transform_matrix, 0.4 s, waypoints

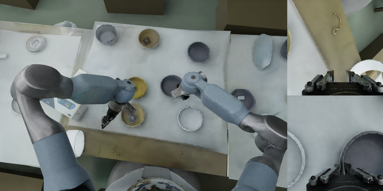R 510 -96 33, 13 9 -99, 80 58 16, 8. L 273 286 112, -43 41 -81, -72 39 58, 27. Camera 142 13 1132, 30 8 -95, 11 -99 -5
right matrix: -0.586 0.799 0.131 0.510 0.810 0.579 0.094 -0.096 -0.001 0.162 -0.987 0.033; gripper: 0.008
left matrix: -0.551 -0.717 -0.426 0.273 -0.825 0.392 0.408 0.286 -0.126 0.576 -0.808 0.112; gripper: 0.027

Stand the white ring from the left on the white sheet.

right matrix: -0.588 0.798 0.132 0.509 0.809 0.580 0.095 -0.095 0.000 0.163 -0.987 0.081; gripper: 0.000
left matrix: -0.533 -0.687 -0.493 0.244 -0.821 0.278 0.499 0.315 -0.206 0.671 -0.712 0.120; gripper: 0.028
